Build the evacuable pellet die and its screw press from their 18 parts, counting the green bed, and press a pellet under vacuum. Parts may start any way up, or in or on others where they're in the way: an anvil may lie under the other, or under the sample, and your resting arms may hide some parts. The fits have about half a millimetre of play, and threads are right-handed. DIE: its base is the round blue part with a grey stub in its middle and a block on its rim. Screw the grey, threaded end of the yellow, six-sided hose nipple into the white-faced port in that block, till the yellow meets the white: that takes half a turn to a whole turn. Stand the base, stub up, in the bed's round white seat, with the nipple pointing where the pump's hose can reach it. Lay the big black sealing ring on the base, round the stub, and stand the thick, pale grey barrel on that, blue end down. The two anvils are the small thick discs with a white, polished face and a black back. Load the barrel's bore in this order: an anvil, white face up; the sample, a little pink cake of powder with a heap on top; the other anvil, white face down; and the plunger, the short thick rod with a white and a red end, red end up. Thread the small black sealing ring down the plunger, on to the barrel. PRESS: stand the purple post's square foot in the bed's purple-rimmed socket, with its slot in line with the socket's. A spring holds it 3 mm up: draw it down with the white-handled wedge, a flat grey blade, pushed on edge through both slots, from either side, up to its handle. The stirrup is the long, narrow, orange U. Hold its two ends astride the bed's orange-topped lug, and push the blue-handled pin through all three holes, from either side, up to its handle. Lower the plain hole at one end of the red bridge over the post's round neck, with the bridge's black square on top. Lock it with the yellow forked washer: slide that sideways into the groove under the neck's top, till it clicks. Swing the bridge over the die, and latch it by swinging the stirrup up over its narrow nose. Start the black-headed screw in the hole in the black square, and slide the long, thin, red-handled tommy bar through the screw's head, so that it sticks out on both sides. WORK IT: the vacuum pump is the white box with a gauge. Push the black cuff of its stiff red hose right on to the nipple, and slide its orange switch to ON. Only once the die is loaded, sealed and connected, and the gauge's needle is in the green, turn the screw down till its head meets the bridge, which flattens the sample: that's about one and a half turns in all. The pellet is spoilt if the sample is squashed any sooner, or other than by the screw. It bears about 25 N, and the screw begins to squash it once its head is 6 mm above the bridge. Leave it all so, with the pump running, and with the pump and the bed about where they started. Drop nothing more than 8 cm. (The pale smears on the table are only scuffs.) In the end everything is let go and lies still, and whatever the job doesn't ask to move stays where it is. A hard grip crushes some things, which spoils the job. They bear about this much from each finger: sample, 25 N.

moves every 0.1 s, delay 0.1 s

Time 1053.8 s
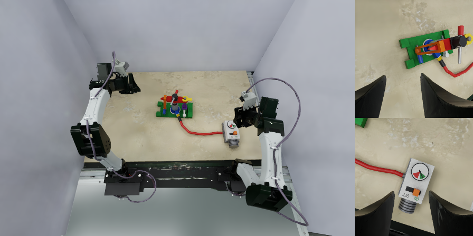C561 R573687355476569568594500534049 L439684399553559560585459466050

L482522491505502490500
L487521495506502492500
L498513497507504495500
L503507498508505496500
L503504499508504497500
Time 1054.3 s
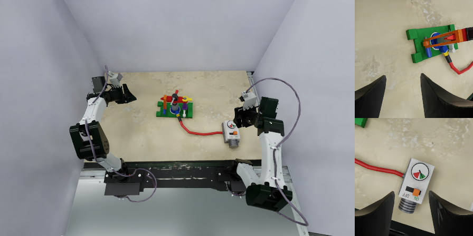C561 R573687355476569568594500534049 L432697396557555561582452468050

L502504498506503497500
L501504496505502498500
L501501497505502498500
L502501496505502498500
L502499496504502498500
